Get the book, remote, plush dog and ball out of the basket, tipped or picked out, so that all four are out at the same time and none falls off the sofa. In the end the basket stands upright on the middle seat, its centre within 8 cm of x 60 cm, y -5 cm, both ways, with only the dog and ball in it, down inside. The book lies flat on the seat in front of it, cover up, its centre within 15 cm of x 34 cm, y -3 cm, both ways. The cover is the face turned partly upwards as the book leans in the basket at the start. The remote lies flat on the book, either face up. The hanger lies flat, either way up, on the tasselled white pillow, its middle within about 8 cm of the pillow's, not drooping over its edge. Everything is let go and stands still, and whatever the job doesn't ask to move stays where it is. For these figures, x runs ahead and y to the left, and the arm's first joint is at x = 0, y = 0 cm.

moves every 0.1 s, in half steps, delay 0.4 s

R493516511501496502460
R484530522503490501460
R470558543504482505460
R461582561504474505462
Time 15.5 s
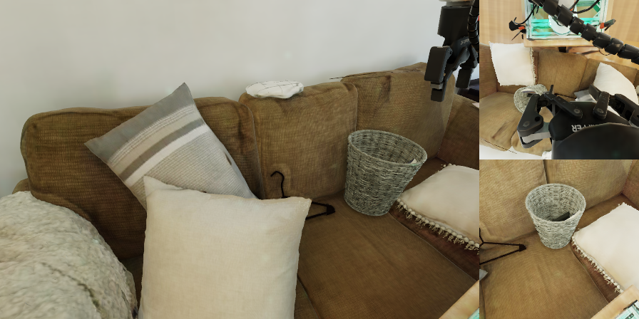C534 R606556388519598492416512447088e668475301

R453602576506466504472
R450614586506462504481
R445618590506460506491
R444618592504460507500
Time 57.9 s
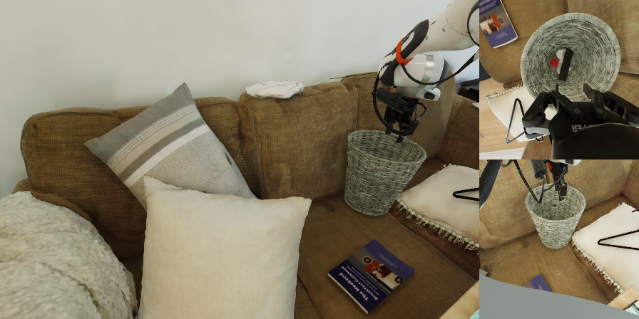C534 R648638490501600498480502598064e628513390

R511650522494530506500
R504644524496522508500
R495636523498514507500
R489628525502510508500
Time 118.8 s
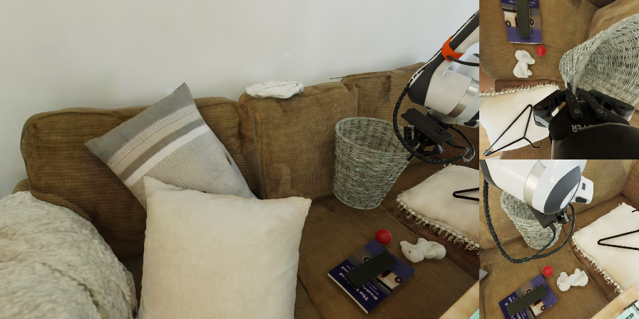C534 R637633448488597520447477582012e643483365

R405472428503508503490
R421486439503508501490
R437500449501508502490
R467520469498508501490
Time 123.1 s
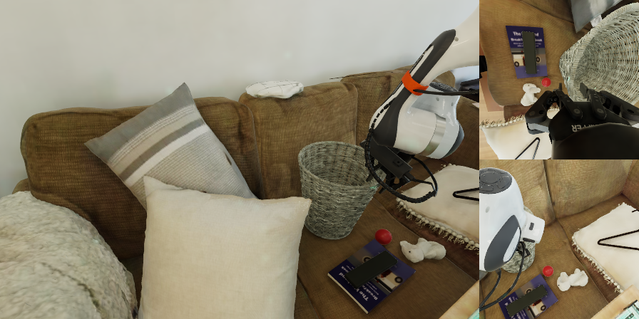C534 R609644427490598518449479584049e631487367

R499498496
R499498496
R499498496
R499498496
R499498496
R499498496
R499498496
R499498496
R499498496
R501498496
R501500496
R501500496
R501500496
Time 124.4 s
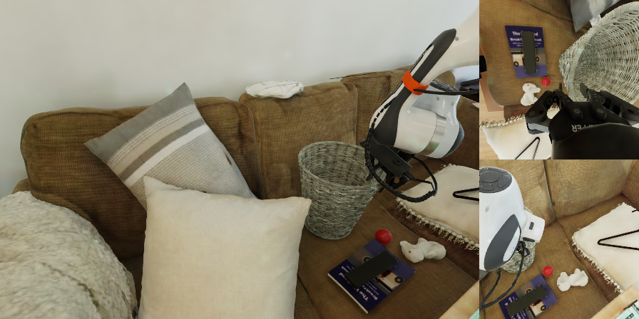C534 R608644428490598519450479584049e631487366

R503478491
R506456487
R527428472498498501538
R545406456498498501538
R584426435496498501535
R616452418495500504527
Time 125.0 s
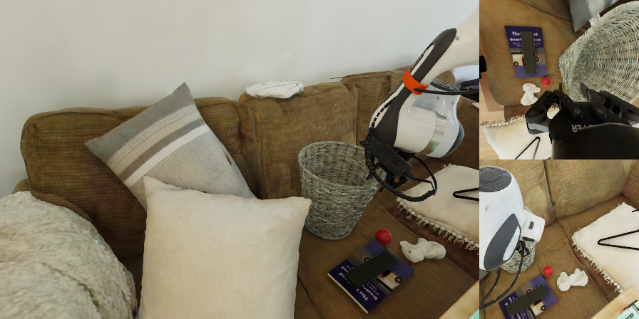C534 R609642428490598519451479584049e632485363

R639498423492504501518
R651530440491508499509
R647558467488514496500
R638580484485518494500
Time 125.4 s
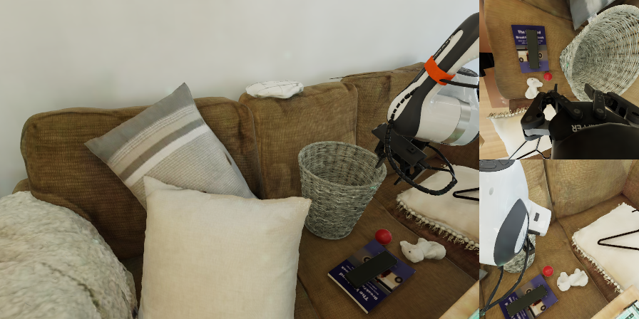C534 R618632423491598519452479585079e636479354

R632600497482520491500
R624616506480522492500
R613618511479522492500
R603616513481520494500
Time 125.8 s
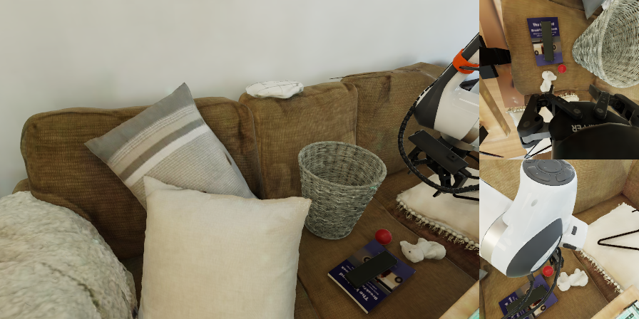C534 R640636415493599515461484590088e643478355

R588602513484516495500
R578588512485512494500
R561568512489508497500
R545554510492504496500
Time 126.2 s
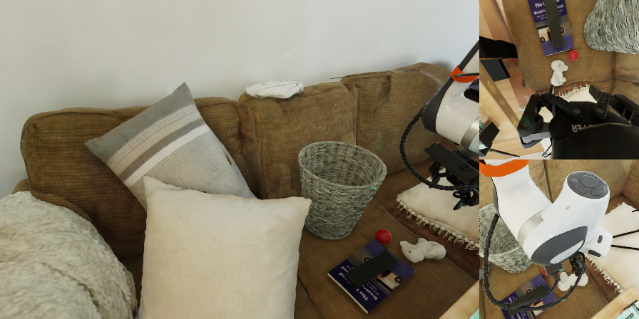C534 R657649414497600507473493596088e644485369

R530538507
R518528505
R513520502
R511516503
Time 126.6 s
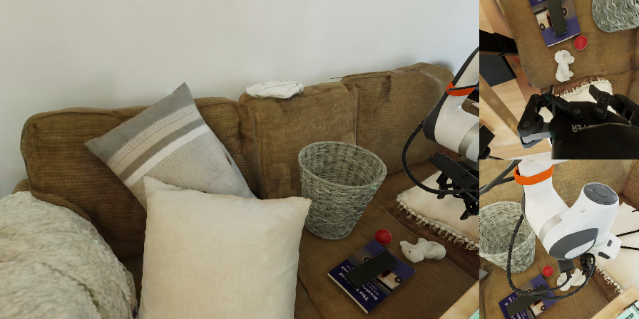C534 R667658415500600501480499598088e645492379

R511516503
R511516501
R511516501
R511516501
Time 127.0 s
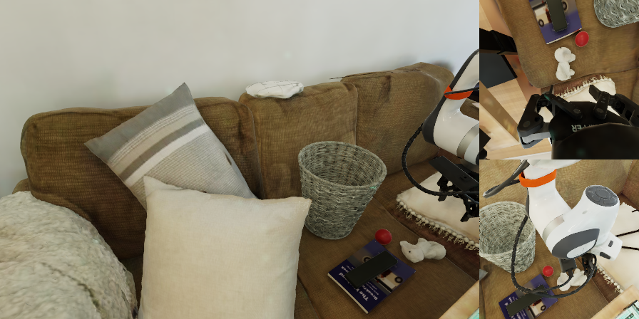C534 R668659416500600501481499598088e645494381

R511516501
R511516501
R511516501
R511516501
R511516501
R508512499
R504508501
hold
R496500501
R496500501
R496500499
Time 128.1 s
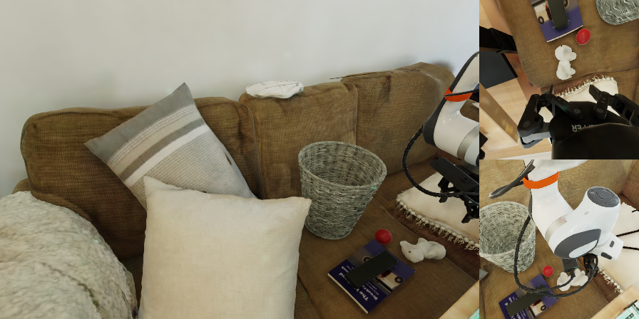C534 R669661416501600500481500598088e646495382

R496500499
R496500499
hold
hold
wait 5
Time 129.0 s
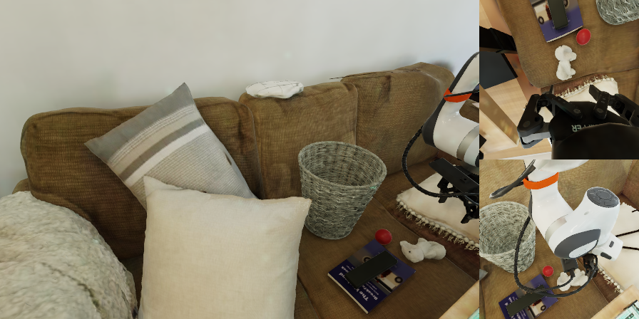C534 R669661416500600500481500598088e646496383

hold
hold
hold
hold
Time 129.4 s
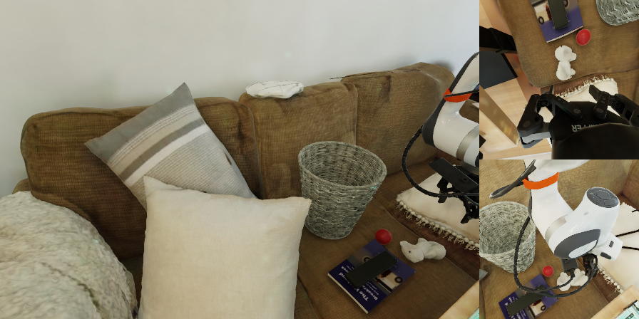C534 R669661416500600500480500598088e646496383

R495518497500500500492
R490538495500500500492
R481572494498502501494
R477604493
R473628494e546630594
R473636490496506501500
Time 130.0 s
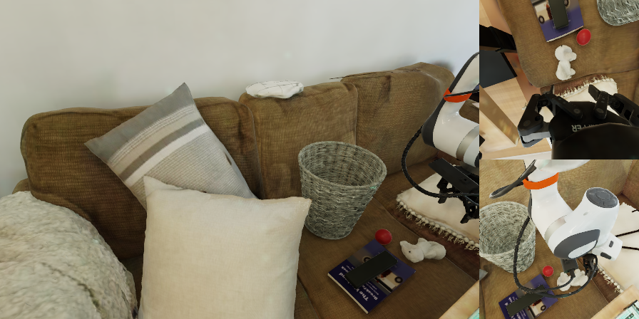C534 R668662415501600500479500598079e648498385

R482616504500504500500e415614555
R480608515
R479598519504498494500
R484586516505498496500
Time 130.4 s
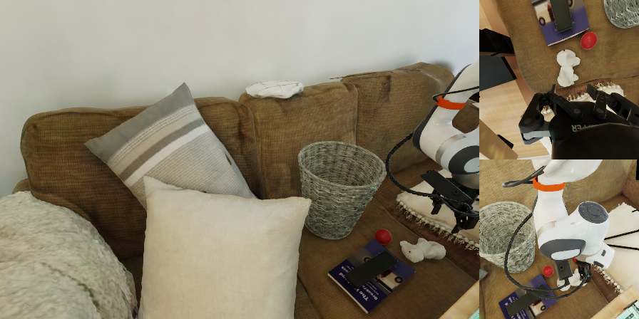C534 R664674412499600498481502598080e651508393

R492578515
R502570514
R508566516
R510562518
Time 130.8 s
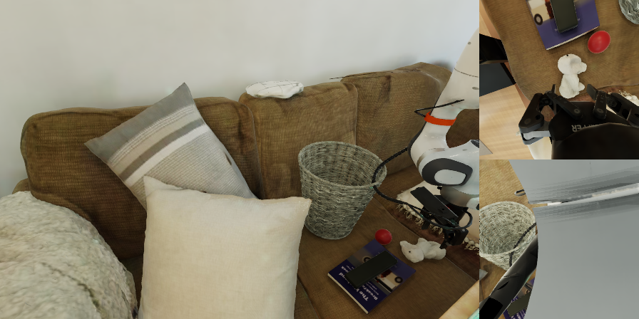C534 R660688411499600498481502598080e642521399

R510560518
R508552516
R505546515
R505530515
